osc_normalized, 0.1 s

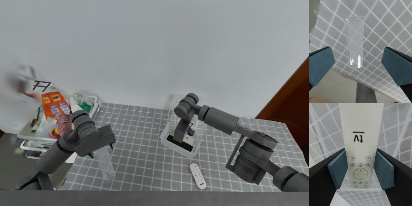R 462 -144 96, 0 0 -100, -87 49 0, 40. L 363 244 132, 6 4 -100, 47 -88 0, 82. Base. Camera 73 -2 790, 66 0 -75, 1 -100 0

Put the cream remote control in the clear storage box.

[0.003, -0.002, -0.040, 0.000, 0.000, 0.000, 0.30, 0.000, 0.000, 0.000, 0.000, 0.000, 0.000, -0.98, 0.000, 0.000, 0.000]
